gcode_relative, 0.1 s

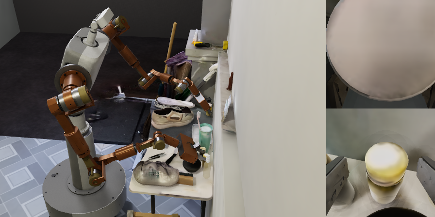R 588 -192 78, 83 18 -54, 21 -98 0, 50. L 617 285 41, 49 19 -85, 38 -93 1, 34. Camera 519 -1561 1300, -9 82 -56, 99 10 0

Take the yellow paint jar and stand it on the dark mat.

T1 G91 G1 X1.9 Y-0.2 Z-0.7 A0.0 B0.0 C0.0 S49.1
T2 G91 G1 X0.0 Y0.0 Z-1.1 A0.0 B0.0 C0.0 S0.0
